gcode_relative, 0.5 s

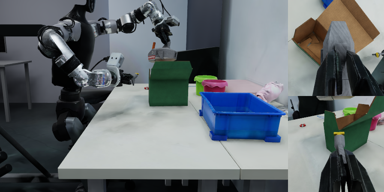R 228 -159 143, 55 83 -7, 83 -55 -2, 5. L 382 26 267, 27 -60 -75, -64 -70 32, 12. Camera 307 -1138 272, -2 98 -20, 100 2 0

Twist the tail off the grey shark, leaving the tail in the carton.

T1 G91 G1 X0.3 Y0.3 Z0.4 A0.0 B0.0 C0.0 S0.0
T2 G91 G1 X14.3 Y-18.1 Z-14.5 A13.7 B-6.4 C21.6 S0.0
